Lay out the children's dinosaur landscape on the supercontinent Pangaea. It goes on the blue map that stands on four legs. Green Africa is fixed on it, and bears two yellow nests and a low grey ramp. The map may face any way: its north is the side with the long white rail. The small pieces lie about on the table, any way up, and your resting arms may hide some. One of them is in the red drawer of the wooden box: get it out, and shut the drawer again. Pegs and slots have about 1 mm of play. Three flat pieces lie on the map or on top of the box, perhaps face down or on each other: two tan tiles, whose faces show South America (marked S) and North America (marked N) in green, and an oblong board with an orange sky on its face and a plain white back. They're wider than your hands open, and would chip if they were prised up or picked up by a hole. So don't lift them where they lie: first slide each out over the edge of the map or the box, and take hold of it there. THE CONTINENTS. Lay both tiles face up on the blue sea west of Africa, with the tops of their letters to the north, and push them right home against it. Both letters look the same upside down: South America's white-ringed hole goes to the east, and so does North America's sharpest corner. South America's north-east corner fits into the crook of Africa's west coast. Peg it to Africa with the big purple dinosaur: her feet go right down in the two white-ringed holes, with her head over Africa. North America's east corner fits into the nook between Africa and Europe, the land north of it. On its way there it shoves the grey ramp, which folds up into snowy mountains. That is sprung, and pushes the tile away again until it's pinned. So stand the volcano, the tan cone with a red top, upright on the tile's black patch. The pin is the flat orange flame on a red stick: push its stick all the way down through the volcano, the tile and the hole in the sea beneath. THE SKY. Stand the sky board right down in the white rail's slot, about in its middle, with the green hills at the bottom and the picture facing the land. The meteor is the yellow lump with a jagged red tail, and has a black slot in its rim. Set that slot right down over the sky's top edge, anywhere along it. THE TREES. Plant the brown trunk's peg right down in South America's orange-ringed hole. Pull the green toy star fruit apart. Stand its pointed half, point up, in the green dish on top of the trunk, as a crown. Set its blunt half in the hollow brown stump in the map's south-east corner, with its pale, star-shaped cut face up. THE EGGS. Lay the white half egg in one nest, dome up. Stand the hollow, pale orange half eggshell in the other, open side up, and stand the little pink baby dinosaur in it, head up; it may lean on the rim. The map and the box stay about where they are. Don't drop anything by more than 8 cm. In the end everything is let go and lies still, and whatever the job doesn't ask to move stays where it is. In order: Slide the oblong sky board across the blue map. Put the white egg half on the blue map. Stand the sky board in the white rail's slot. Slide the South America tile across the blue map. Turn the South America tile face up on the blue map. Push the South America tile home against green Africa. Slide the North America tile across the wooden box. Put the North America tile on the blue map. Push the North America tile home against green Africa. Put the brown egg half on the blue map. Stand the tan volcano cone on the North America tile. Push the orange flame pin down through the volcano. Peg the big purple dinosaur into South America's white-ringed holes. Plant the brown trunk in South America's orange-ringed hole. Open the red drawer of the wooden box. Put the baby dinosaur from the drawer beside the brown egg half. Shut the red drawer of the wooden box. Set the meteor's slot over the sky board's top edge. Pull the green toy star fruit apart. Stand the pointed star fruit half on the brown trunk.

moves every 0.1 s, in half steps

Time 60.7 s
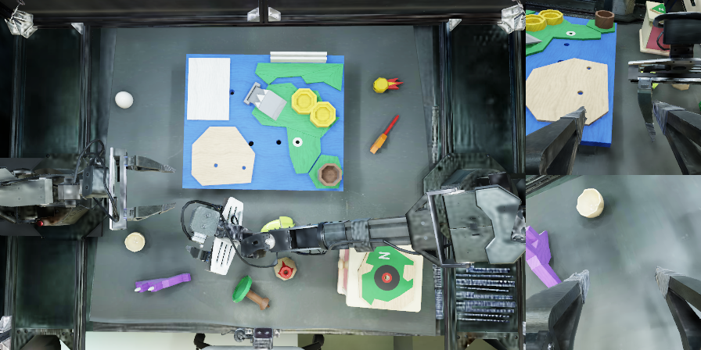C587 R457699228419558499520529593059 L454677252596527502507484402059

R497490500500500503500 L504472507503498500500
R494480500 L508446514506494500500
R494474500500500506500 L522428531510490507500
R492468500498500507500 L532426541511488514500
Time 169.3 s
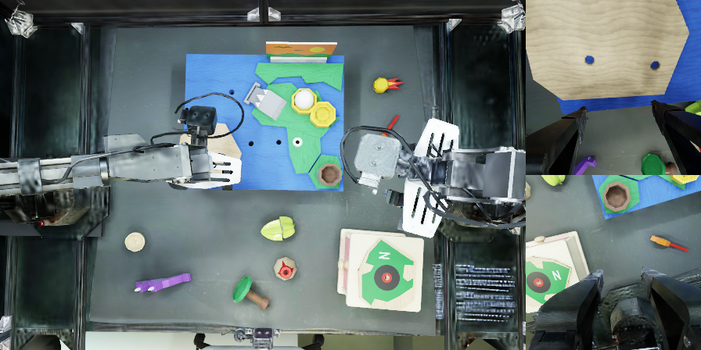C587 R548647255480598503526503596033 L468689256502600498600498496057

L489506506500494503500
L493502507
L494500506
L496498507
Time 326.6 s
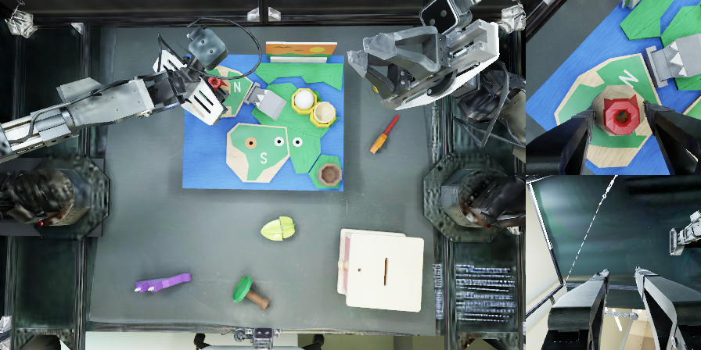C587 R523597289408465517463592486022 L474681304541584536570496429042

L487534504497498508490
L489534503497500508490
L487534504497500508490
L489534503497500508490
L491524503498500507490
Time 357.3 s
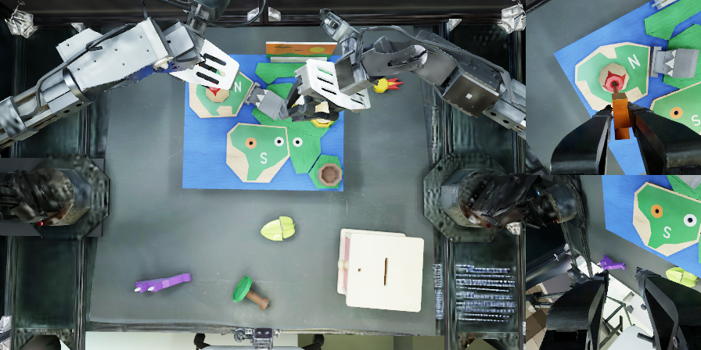C587 R506651282429568481569572501023 L472660304512596524591499459011

R507514516538480510500
R507514516538478508500
R507514516537478506500
R507512516538478508500
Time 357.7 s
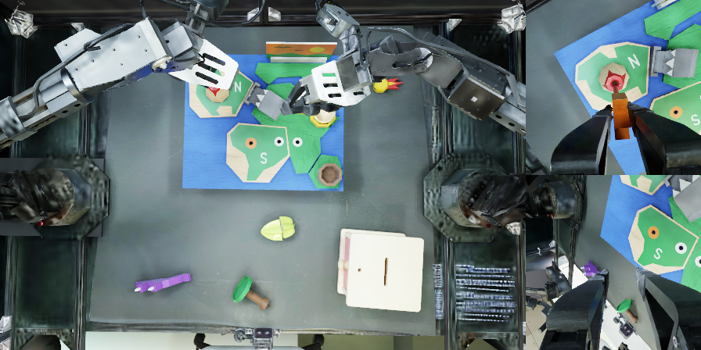C587 R507651285427567487562573527023 L471659304512596524591499459011

R505512517540480506500
R507512518540480506500
R508512517538480505500
R507512516540480503500
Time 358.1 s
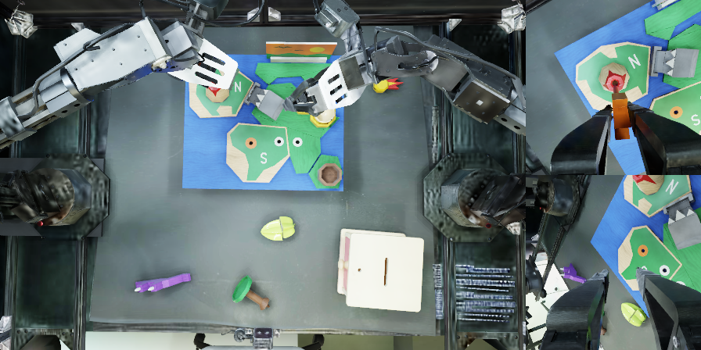C587 R507650288425565493553567552023 L471659304512596524591499459011

R507512518540480503500
R507512518540480503500
R507512518540480501500
R507512518540480501500
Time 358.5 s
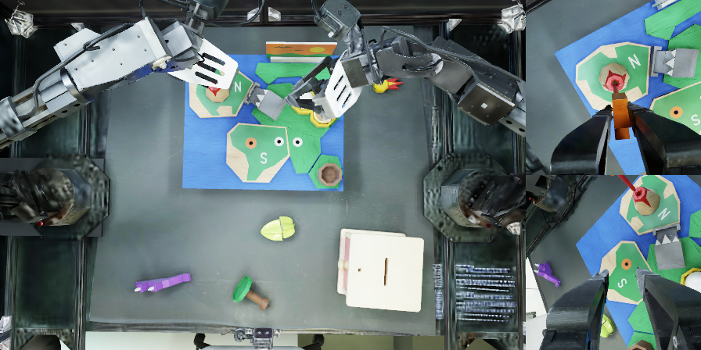C587 R508650291423564500543553573023 L471659304512596524591499459011

R508512517540480501500
R508510520540482501500
R508510520540482501500
R508510517540482498500
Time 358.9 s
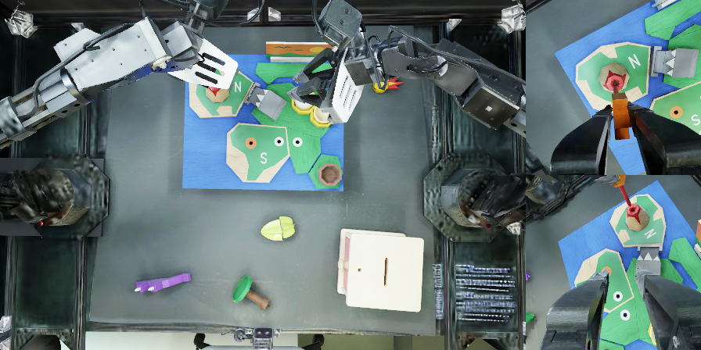C587 R509649294422562506533533589023 L471659304512596524591499459011

R508512517538484499500
R506512511525488498500
R506514511525488498500
R507512513530486496500
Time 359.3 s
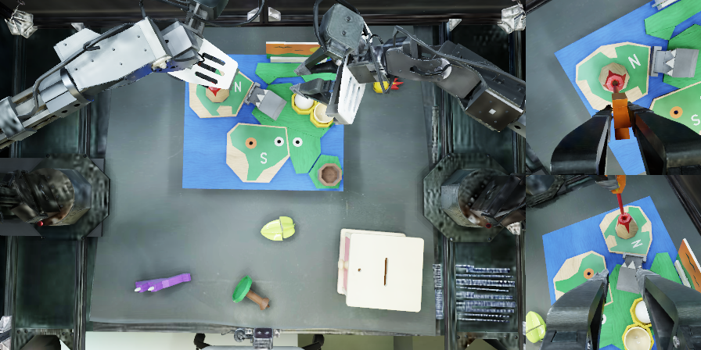C587 R509648296421560510524515596023 L471659304512596524591499459011

R506512511523490497500
R507514510518492496500
R506514511521492496500
R504514507516494496500
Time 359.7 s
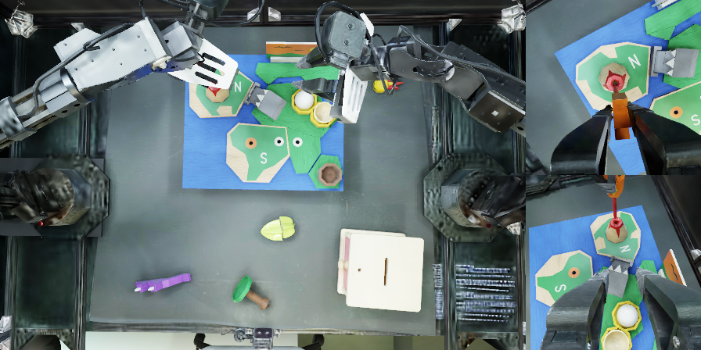C587 R510647298420559514519503598023 L471659304512596524591499459011

R503516503506498497500
R503516500
R503518500
R503518500
R503518500
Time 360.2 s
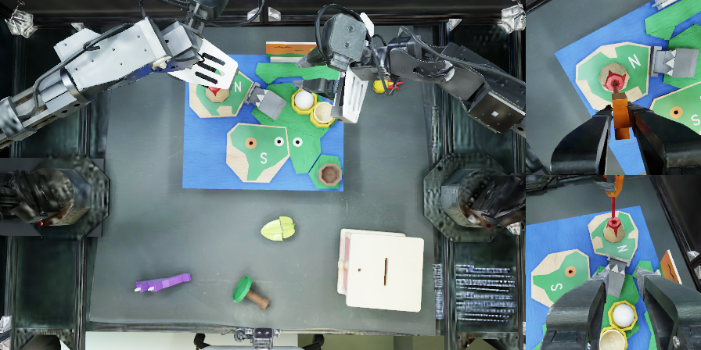C587 R510647299421559514518501598023 L471659304512596524591499459011

R500514500
R500508500
R500506500
R500506500
